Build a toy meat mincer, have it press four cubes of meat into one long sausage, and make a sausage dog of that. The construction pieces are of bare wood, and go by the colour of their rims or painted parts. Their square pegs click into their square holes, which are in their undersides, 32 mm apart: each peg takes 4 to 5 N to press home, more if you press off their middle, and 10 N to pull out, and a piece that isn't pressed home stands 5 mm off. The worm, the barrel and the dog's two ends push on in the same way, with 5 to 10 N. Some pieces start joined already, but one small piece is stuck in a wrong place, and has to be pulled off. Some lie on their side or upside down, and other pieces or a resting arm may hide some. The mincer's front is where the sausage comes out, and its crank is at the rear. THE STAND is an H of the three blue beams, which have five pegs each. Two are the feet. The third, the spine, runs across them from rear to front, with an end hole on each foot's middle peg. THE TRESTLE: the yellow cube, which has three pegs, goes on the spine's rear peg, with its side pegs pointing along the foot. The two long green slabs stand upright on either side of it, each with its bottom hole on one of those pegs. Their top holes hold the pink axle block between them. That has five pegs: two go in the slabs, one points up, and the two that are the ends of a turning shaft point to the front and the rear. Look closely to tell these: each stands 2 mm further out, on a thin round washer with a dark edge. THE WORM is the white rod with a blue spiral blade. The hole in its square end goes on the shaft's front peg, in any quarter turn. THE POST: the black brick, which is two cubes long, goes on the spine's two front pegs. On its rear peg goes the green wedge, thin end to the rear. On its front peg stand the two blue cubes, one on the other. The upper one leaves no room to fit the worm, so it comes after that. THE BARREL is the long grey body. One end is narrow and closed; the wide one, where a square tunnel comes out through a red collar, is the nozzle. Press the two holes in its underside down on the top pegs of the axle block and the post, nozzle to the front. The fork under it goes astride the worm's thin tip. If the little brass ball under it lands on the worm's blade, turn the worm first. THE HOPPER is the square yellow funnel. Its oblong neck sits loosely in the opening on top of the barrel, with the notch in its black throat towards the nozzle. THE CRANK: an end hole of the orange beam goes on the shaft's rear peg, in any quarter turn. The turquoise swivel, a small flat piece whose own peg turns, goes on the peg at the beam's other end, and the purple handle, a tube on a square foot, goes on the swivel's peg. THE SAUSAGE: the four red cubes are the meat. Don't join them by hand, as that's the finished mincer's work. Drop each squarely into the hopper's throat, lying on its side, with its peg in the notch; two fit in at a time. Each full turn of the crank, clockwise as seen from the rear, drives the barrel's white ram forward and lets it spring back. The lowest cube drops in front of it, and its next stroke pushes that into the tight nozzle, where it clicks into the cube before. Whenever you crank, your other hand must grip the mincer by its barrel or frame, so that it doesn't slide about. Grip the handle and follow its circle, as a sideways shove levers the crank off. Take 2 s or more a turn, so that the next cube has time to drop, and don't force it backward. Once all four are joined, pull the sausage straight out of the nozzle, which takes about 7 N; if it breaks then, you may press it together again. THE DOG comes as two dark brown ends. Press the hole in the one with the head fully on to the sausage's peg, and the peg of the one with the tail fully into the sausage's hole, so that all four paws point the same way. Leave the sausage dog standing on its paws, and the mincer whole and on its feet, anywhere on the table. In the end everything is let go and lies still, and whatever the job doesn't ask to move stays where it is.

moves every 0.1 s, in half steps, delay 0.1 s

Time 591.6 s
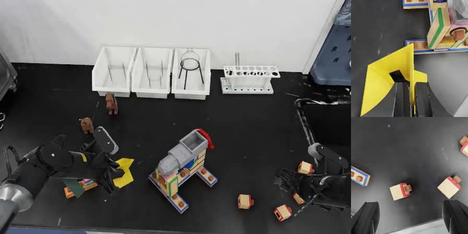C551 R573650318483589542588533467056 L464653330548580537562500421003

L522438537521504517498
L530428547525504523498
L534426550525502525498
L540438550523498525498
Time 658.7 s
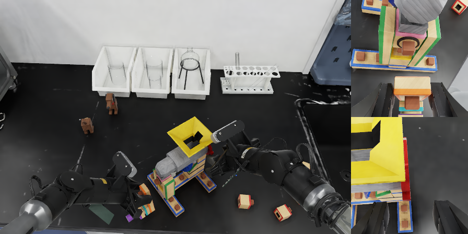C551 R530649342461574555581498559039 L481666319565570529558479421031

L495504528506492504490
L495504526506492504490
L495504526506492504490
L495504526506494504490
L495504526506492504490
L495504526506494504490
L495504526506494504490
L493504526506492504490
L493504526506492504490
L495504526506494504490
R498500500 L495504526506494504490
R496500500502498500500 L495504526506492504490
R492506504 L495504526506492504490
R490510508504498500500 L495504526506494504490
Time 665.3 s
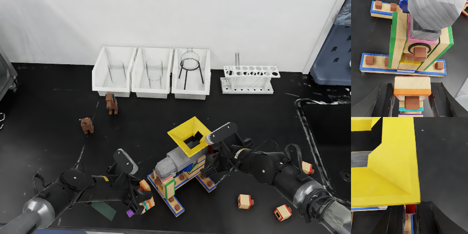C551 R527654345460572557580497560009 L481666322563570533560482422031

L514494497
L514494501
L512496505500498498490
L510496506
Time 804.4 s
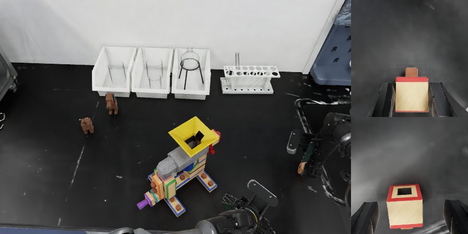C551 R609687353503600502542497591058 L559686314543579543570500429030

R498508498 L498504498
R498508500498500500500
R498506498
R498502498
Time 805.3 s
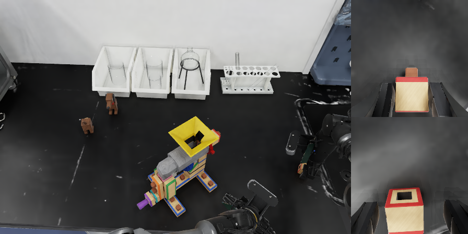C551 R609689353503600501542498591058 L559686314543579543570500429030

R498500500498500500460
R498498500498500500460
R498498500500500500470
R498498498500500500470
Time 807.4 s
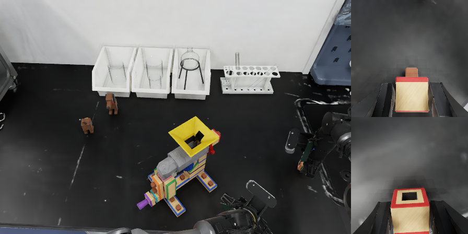C551 R607684354503600504540495592031 L555685312540582541570502429031

R459460484504478498490 L444428499498496498490
R455470476500474498490 L444424501500496496490
R450476468498472498490 L442424499
R448480462496472498490 L436426497500498496490
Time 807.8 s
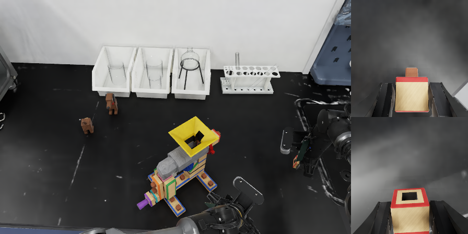C551 R598678350504600506527493596031 L543678311536584541571504430031

R461486472498478498490 L456440500
R461492472498478498490 L456440502502498494490
R458496468498474498490 L450436502502496492490
R452498466500470498490 L442430501502496492490
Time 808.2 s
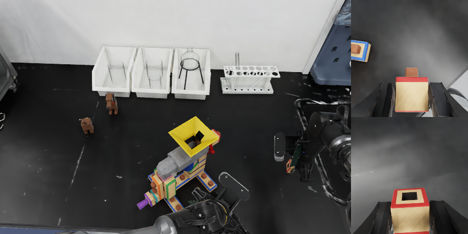C551 R591676345504600505515495599031 L533670310535585541572504430031

R465498476500476498490 L458440502502498492490
R467502476500476500490 L462438504502498492490
R462504468500476500490 L456434504502498490490
R456508460500472500490 L448428504502496490490
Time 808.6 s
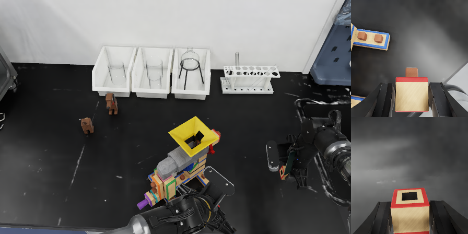C551 R584675339504600505501495600031 L523662309535584541573503431031

R467506472500478500490 L464440504504498490490
R469510469498476498490 L468438506504498490490
R468514461498474498490 L464432508504500490490
R462518452496470498490 L458424510503500488490
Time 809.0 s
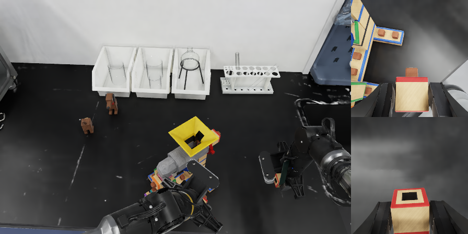C551 R578674332503600505488495599031 L515653310537583543574502433031

R472516465496478500490 L472438509504500490490
R476522461494478500490 L476436509504502490490
R476530453492476498490 L475430511503502488490
R471536441490472498490 L471414515505504486490
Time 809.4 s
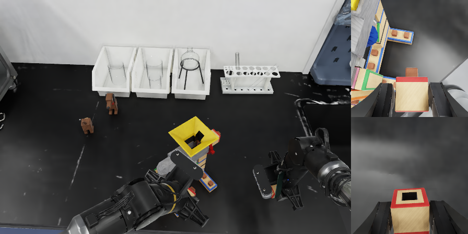C551 R573676324503600504475497597031 L507645310538582543574501432031

R480528457492480498490 L489426515505504486490
R484532461492482498490 L493422514505508488490
R488540459490482498490 L493416516505512488490
R488546455488480499490 L491410516507514488490
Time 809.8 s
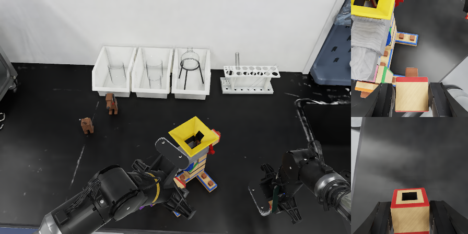C551 R569679317503600501465500594031 L502635311542580543571500430031

R492546464488484499490 L497402518509518486490
R495546476490490498490 L503398520509522486490
R497538486494494498490 L509416520507520486490
R500534490494496500490 L522426537509516486490
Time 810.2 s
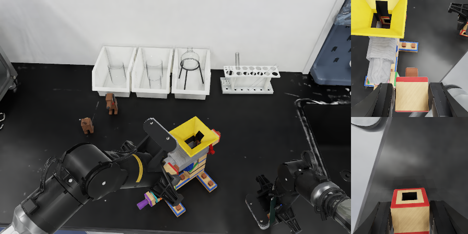C551 R568684312503600499459502591031 L498621313549577541564501423031

R502530494492496500490 L533436559507512488490
R502526494492498498490 L535450554505508488490
R504524494492498498490 L543472564503506488490
R504524494492500498490 L554484574501502488490
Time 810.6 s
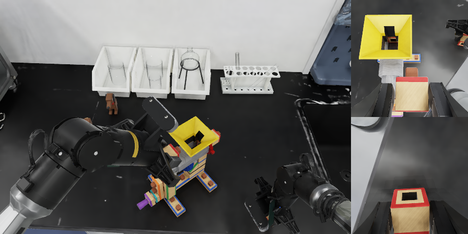C551 R568685312503600500458501591031 L500615320552575541560503420031

R504524494492500498490 L560488585501500488490
R504522494492500498490 L564496585502500490490
R504522494492500498490 L566502581502500490490
R504522494492500498490 L564504575502502490490
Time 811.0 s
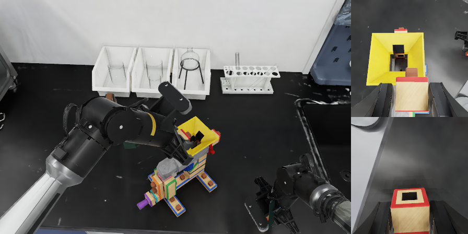C551 R568685312503600500458501591031 L507618333551576541560502420031

R504522494492500498490 L549496552502502490490
R504522494490500498490 L540498540502502490490
R504522494490500498490 L536498532500502492490
R504522494492498498490 L535498530502502492490
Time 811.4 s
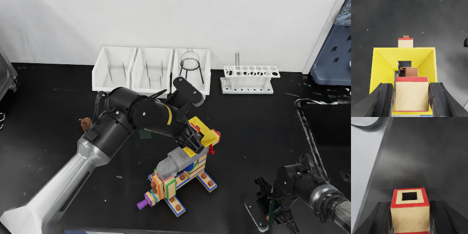C551 R568685312503600500458501591031 L512623340549578539560501420031

R504520494492498498490 L531494525502502492490
R504520494492500498490 L525492517502500494490
R504520494492500498490 L521488511502500494490
R504520494492498498490 L518488507502500494490
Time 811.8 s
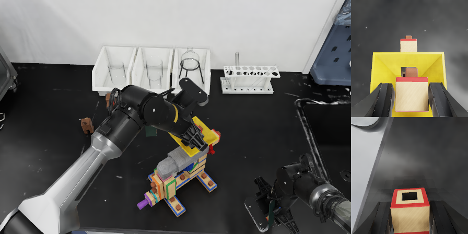C551 R568685312503600500458501591031 L513628343546581537560502420031

R504520494492498498490 L520488505500500492490
R504520494492500498490 L520486505500500492490
R504520494492500498490 L520484503502500492490
R504520494492498498490 L520484503502500492490
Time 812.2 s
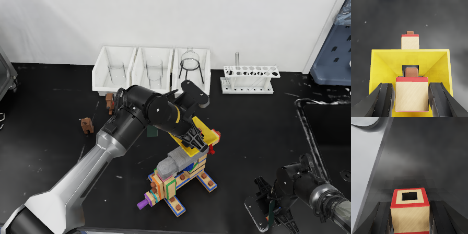C551 R568685312503600500458501591031 L513630344544583535560501420031

R504520494492498498490 L520478503502500490490
R504520494492500498490 L520476503504500490490
R504520494492500498490 L518472501503500488490
R504520494492498498490 L518470501503500488490
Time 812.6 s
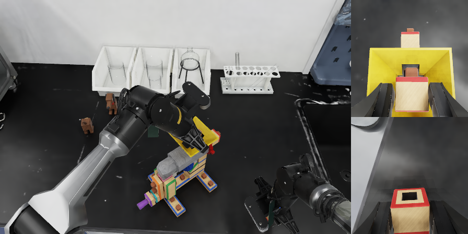C551 R568685312503600500458501591031 L513631344543583534560502420031

R504520494492498498490 L518470501503500488490
R504520494492500498490 L520470501503500488490
R504520494492500498490 L520470503505500488490
R504520494492498498490 L520470503505500488490
R504520494492498498490 L520470503505500488490
R504522494492500498490 L518470503505500486490
R504520494492500498490 L518470503503500486490
R504520494492498498490 L518470503503500488490
R504520494492498498490 L518470503505500486490
R504520494492500498490 L520470503505500486490
R504520494492500498490 L518470503505500486490
R504520494490498498490 L518470503505500486490
R504520494492498498490 L518470503505500488490
R504520494492500498490 L518470503505500486490
R504520494492500498490 L518470503505500486490
R504520494492500498490 L518470503505500486490
R504520494492500498490 L518468503505500486490
R504520494490500498490 L518468503505500486490
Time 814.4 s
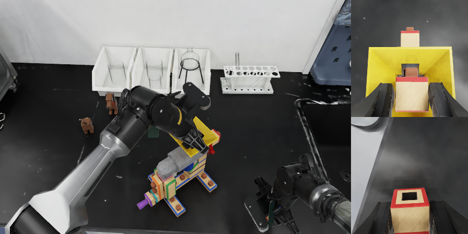C551 R568685312503600500458501591031 L513632344543584534560502420031

R504520494492500498490 L520468503505500486490
R504516494492498498490 L518468503505500486490
R504514496494500498490 L518468503505500486490
R504514496494500498490 L518468503505500486490
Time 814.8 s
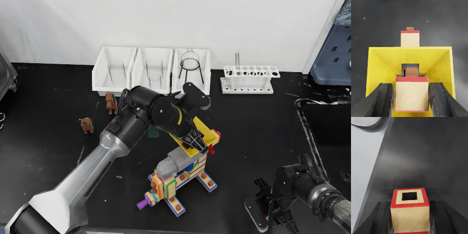C551 R568686312503600499458502591031 L513632344543584534560502420031

R504514496494500498490 L518468503505500486490
R504514496494500498490 L518468503505500486490
R504514496494500498490 L516470503503500488490
R502510496 L512474501504500492490
R502508496 L508484500502500494490
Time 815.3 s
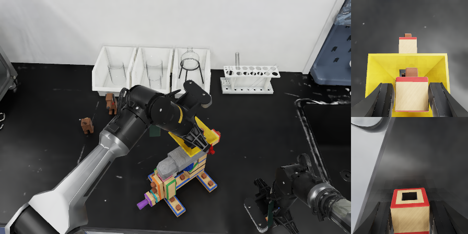C551 R568686312503600498458503591031 L515629344546581535560501420031

R502508498 L504492500
R502508498 L504494500
R502508498 L504494500
R502508498 L504494500
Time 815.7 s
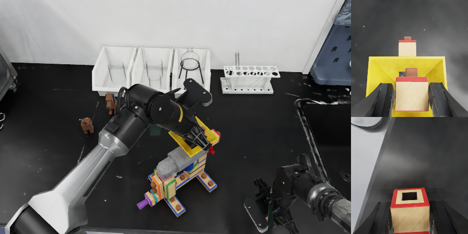C551 R568687311503600498458503591031 L515629344547581535560500420031

R502508498 L504494500
R502506498 L504494500
L504496500
hold
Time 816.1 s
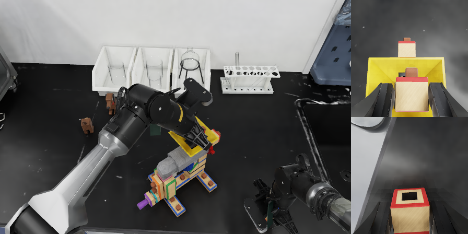C551 R568688311503600497458504591031 L515628344547581535560500420031

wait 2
L500500502
L496500502504500498490
L494506504
L492512502
L492514502504500498490
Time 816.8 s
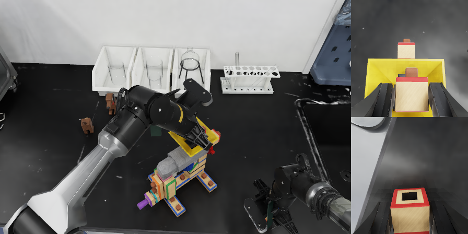C551 R568688311503600497458505591031 L516629344548580536561499421031

L492514502
L492514502
L492510502502502498490
L492508500
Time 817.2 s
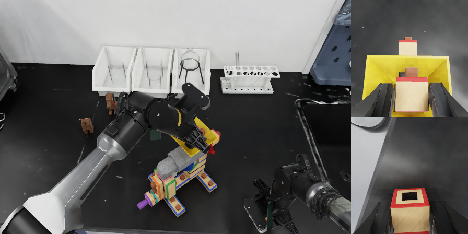C551 R568688311503600497458505591031 L515632345549579536561499421031

L492508500
L494504500
L494500500
L494500500
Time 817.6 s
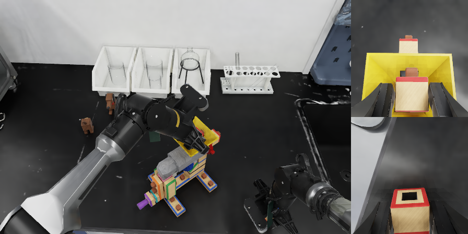C551 R568688311503600497458505591031 L515633345550579536560499420031

L494500500
L496500498
L496500498
L496500498
hold
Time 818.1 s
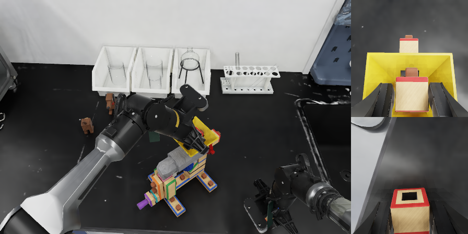C551 R568688311503600497458505591031 L515633345550579536561499420031

hold
hold
hold
hold
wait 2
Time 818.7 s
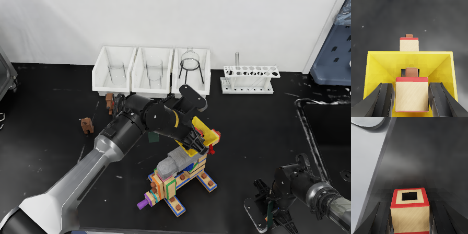C551 R568688311503600497458505591031 L514633345550579537560499420031

hold
L500500500500500500514
L500500500500500500511
L500500500500500500508
hold
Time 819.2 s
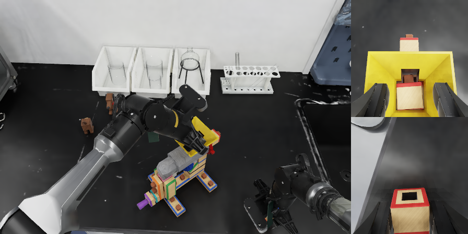C551 R568688311503600497458505591031 L514633345550579537560499420041

hold
hold
hold
hold
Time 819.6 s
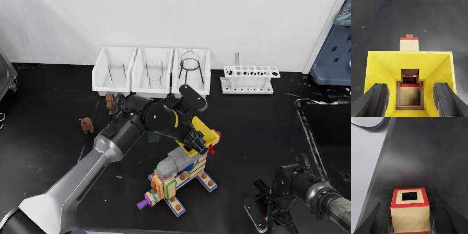C551 R568688311503600497458505591031 L514633345550579537560499420041

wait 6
R500498504502500500490
R498494506506500502490
R498500508506502500490
R498504510508502500490
R498506508508504500490
R498510504
R498506502
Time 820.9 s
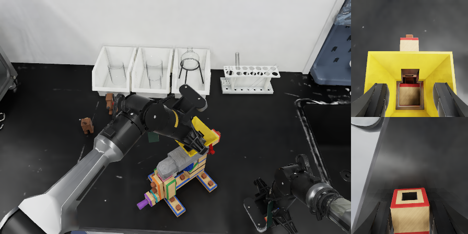C551 R568688312503600499460502591031 L514633345550579537560499420041

R498504502
hold
hold
hold
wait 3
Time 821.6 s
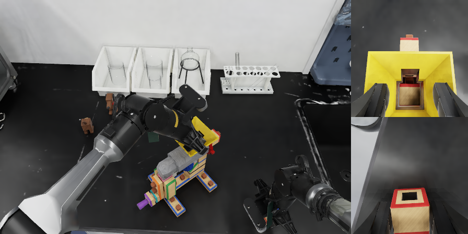C551 R568688312504600500460502592031 L514633345550579537560499420041

hold
hold
hold
hold
